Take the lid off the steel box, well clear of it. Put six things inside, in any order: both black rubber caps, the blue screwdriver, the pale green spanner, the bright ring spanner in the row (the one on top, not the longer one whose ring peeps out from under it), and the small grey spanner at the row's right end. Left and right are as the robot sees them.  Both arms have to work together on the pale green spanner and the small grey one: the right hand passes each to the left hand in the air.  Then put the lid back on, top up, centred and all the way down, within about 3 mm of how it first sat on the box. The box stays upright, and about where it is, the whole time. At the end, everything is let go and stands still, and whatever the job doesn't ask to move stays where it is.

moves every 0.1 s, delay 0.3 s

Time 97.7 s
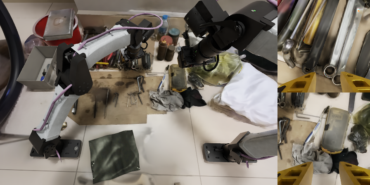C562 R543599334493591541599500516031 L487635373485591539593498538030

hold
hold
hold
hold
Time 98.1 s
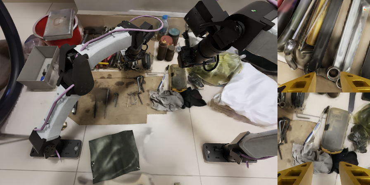C562 R543599334493591541599500516031 L486637373482590539592502538030

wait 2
L505509498500502500500
L510517495500503500500
L511519495500503500500
L509522494500503500500
L507521498
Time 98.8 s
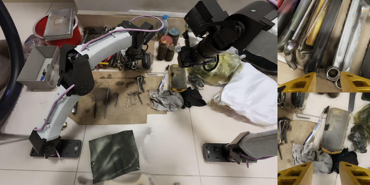C562 R543599334493591541599500516031 L486637373482590540593502538030

L503521499
L503514501501502499500
L503513501
L502512500
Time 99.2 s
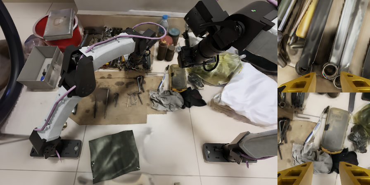C562 R543599334493591541599500516031 L489644371482590540594503535030

L502511500
L501512500
L501513499
L501510499
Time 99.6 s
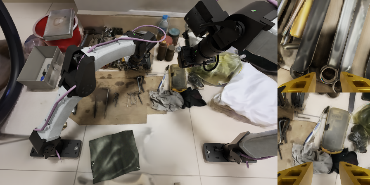C562 R543599334493591541599500516031 L489647371483590540594502535030

L501509499
L500508498
L500506498
L500507498
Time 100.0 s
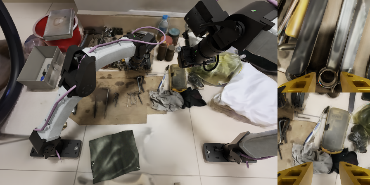C562 R543599334493591541599500516031 L490648371484590541594501535030

L499507498
L499505498
L500504499
hold
